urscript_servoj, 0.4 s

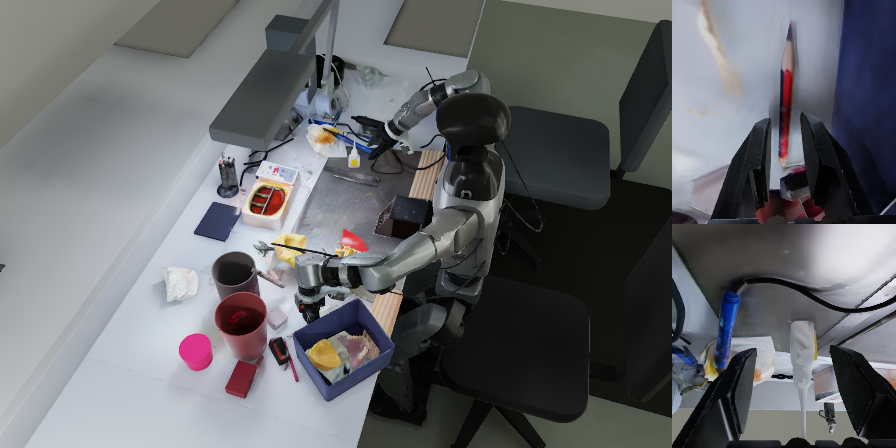R joints -43 -96 65 -7 -89 -21 -4, 289 -285 49, 57 13 -81, -26 97 -2, 50. L joints -88 72 -106 26 10 -37 -64, 269 297 14, -9 23 -97, -64 73 23, 18. Camera 12 896 1125, 20 -62 -76, -95 -31 0
servoj([-0.7467, -1.6774, 1.1410, -0.1136, -1.5464, -0.3637, -0.0682]) # right
rq_move(101) # right
servoj([-1.5285, 1.2507, -1.8586, 0.4482, 0.1703, -0.6489, -1.1207]) # left
rq_move(200) # left

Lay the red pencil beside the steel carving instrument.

servoj([-0.7160, -1.9557, 1.1445, -0.2320, -1.4829, -0.3050, -0.2346]) # right
rq_move(68) # right
servoj([-1.5122, 1.2426, -1.8654, 0.4538, 0.1883, -0.6353, -1.0984]) # left
rq_move(203) # left
